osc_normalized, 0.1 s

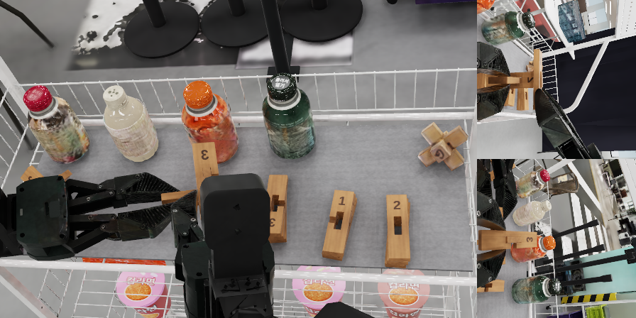R 495 -12 175, 84 36 -40, 27 -93 -26, 24. L 510 44 143, 31 -93 -20, -95 -28 -16, 8. Camera 151 -202 733, 56 24 -79, 14 -97 -19

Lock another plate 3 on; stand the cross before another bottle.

[0.000, 0.001, -0.016, -0.022, 0.009, 0.004, 1.00, 0.000, 0.000, 0.000, 0.000, 0.000, 0.000, 1.00]
